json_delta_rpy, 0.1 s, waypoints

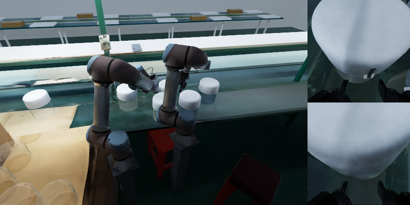R 427 -428 111, -14 38 -91, 98 -5 -17, 60. L 429 -220 122, -12 -51 -85, -99 6 10, 60. Camera -662 319 969, 72 -33 -61, -41 -91 0

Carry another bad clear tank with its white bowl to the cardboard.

{"right": {"position": {"x": 0.3, "y": 2.3, "z": -11.9}, "rotation": {"roll": 0.4, "pitch": -0.7, "yaw": 0.0}, "grip": 0.68}, "left": {"position": {"x": -0.6, "y": -1.2, "z": -12.6}, "rotation": {"roll": 0.1, "pitch": 0.0, "yaw": 0.2}}}
